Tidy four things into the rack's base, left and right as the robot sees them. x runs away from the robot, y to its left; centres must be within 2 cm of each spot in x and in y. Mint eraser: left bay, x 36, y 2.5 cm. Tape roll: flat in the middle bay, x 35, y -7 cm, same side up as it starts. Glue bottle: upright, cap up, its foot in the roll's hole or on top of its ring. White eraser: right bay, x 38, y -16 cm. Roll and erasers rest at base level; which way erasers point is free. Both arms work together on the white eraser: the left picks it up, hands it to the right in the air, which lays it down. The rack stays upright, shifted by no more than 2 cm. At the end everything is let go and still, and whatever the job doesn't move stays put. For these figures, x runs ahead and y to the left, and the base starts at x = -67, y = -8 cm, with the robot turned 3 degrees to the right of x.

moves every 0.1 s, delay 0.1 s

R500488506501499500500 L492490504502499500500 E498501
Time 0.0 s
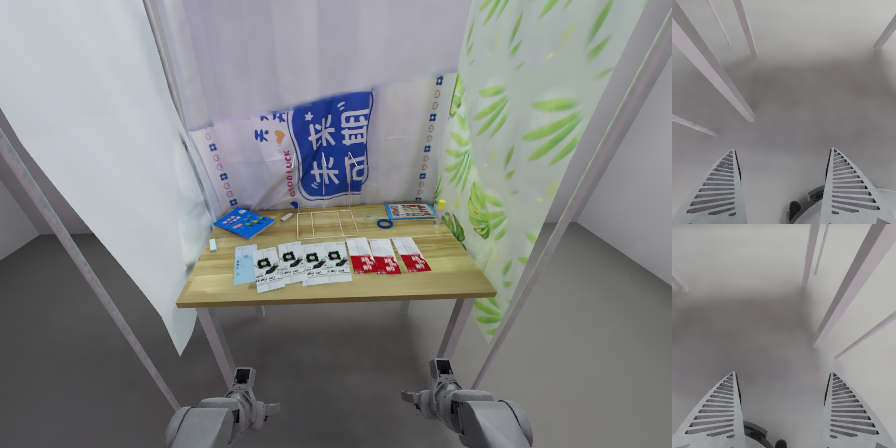C533 R562715348501586552600500497117e548609230 L440718343497589546600504499119e433608229 E500533

R499477512503498500500 L485481509503497500500
R499459521505497500500 L474468513505495500486
R498449526506496500500 L469459517506494499486
R499441530506495500493 L465453519507493499482
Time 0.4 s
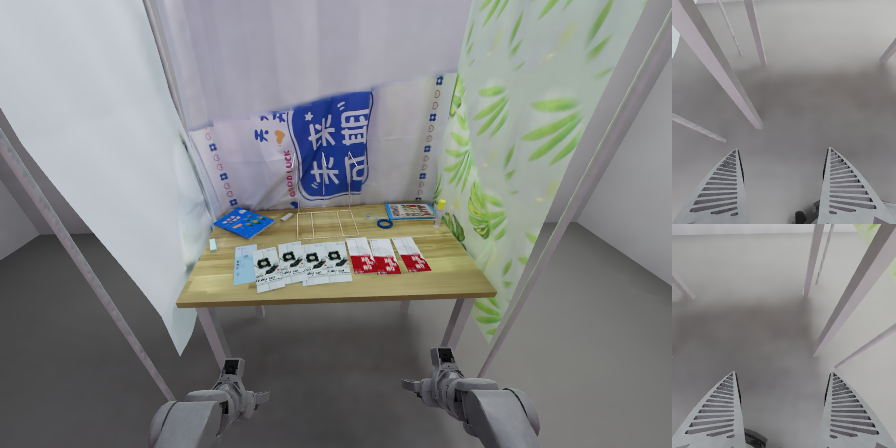C533 R562704353500583555600500500117e550609230 L432709348494586550600504505107e432608227 E500533

R498437533507495500493 L463451521507493500490
R498435534508495500491 L463450522508493500484
R496436533507495501495 L464449524508493500490
R497436534507495501492 L464448524508493500484
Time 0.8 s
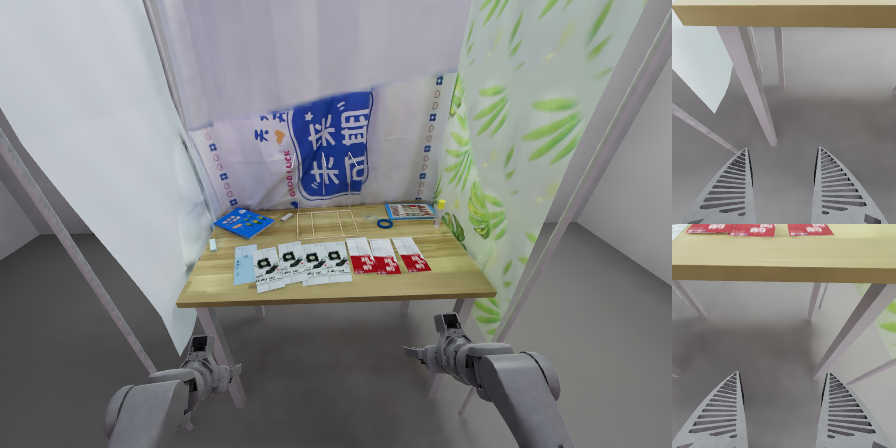C533 R562681365496578562600500507108e555610235 L415689356488581558599504516085e430607227 E500533

R498434535508495501495 L465448525508493500490
R500442544508495501492 L464448525509494500484
R499451552508494501494 L464447526509494500489
R500469559507495501493 L465450524508494501485
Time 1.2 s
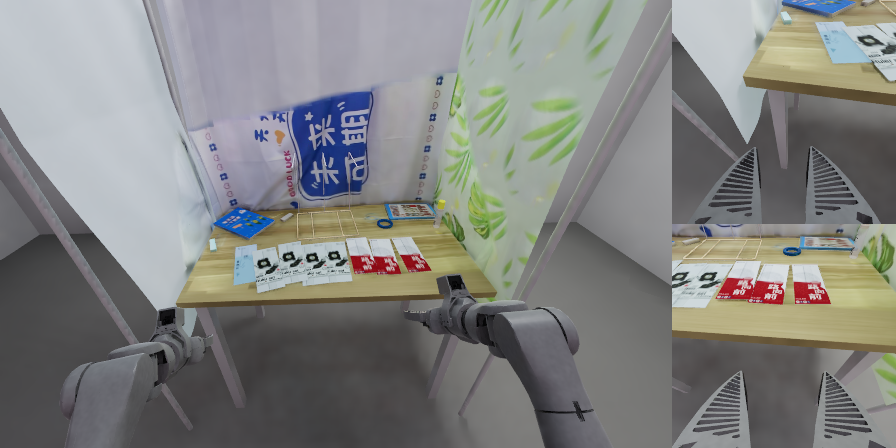C533 R560658380490572569599500514098e560609246 L399669365481574565597502526062e429608230 E500533

R501482562507496501500 L469452524508494501491
R498491550505496501495 L476463519506495500491
R499493537504497501500 L482472514504497500500
R499495519 L492485508
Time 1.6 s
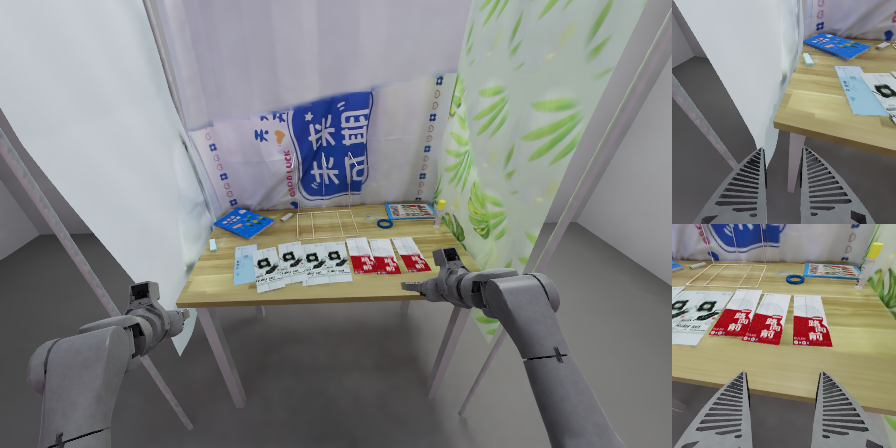C533 R561653400485566574598500519092e564607260 L387653373475567570594500533047e428608236 E500533

R498496508 L498494504
R497498502 L502499501
R497499501
R497499500
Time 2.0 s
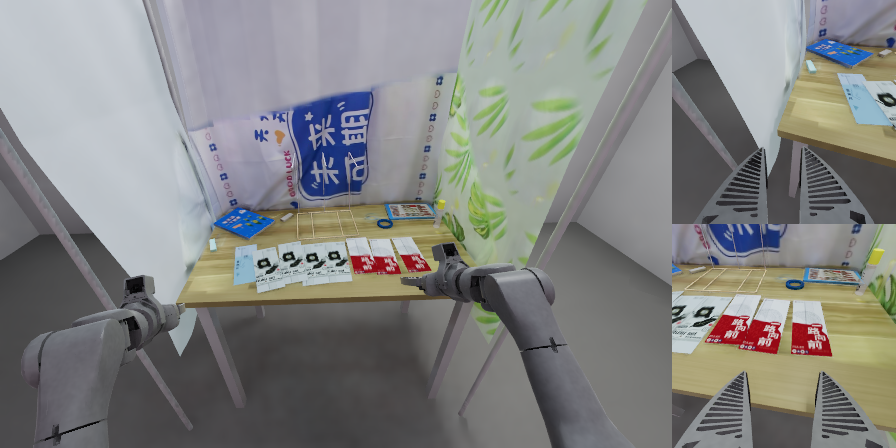C533 R561652404485565574598500520091e565606263 L385651374474566570594500534046e427608238 E500533

R497499500
R498499500
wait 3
B505500501
B510500501
B515500502
B519499501
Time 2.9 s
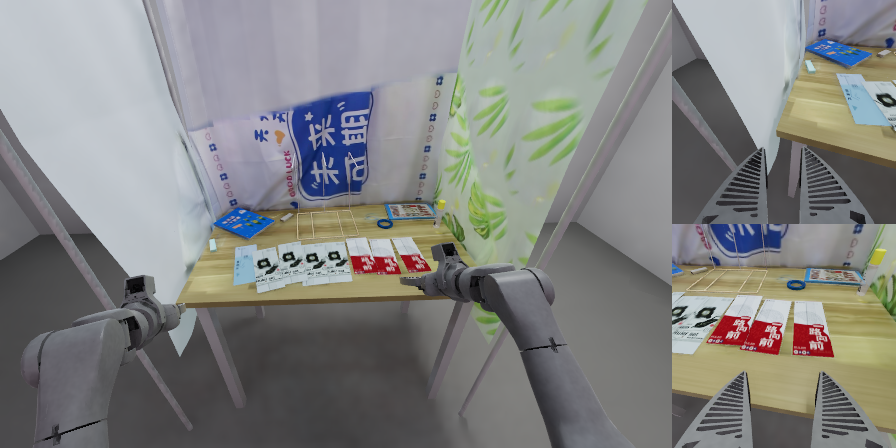C533 R561652404484565574598501520091e565606263 L386651374475567570594500534046e427608238 E500533

B521499501
B522499502
B522499502
B522499502
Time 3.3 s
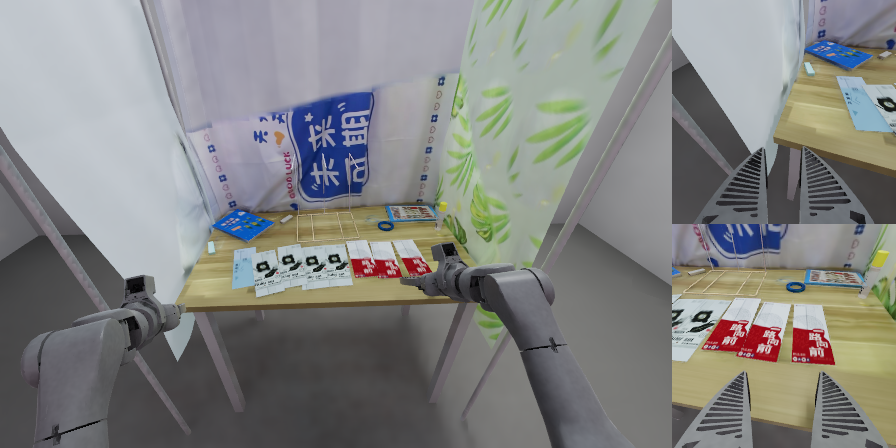C532 R564650407484565574598501521091e570604266 L390649376474567570594500535046e432606240 E500533

B522498502
B521498502
B521498501
B521498501
